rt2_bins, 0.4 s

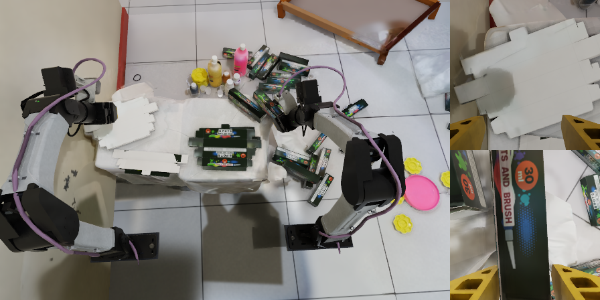R 406 -241 18, 35 22 -91, 54 -84 0, 38. L 401 358 141, 41 0 -91, 0 -100 0, 59. Camera 33 -8 846, 31 -2 -95, -5 -100 0

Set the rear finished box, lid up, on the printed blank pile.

0 128 128 127 128 128 127 179 128 128 128 128 128 128 94
